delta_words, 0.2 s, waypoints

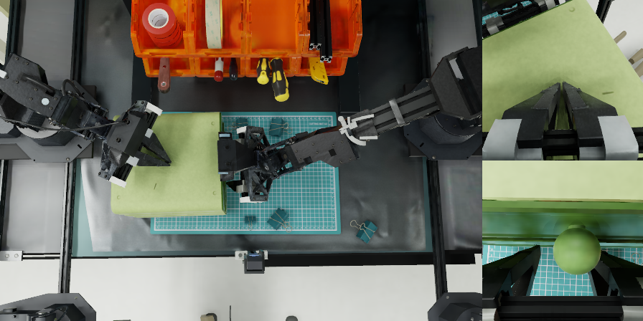R -23 893 139, -59 81 -2, -5 -1 100, 43. L -141 771 137, 68 67 -30, -40 0 -92, 0. Camera 1008, 0 98 18, 100 0 0

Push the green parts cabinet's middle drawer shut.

R left 11 up 10 away 4 tipnear 1 cw 1 tipleft 1 open 1 L left 3 down 10 away 2 tipleft 2
